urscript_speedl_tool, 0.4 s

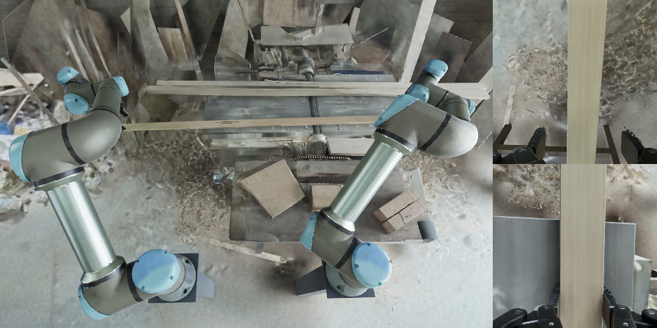R 736 1027 820, 0 100 0, 3 0 -100, 42. L -587 1002 778, 33 94 1, -3 0 100, 74. Camera 1047, 0 88 48, 100 0 0

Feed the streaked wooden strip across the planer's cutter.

speedl(in_tool([0.164, 0.000, -0.001, 0.00, 0.00, 0.00]), a=5) # right
rq_move(252) # right
speedl(in_tool([0.115, 0.003, -0.004, 0.01, -0.52, 0.00]), a=5) # left
rq_move(36) # left
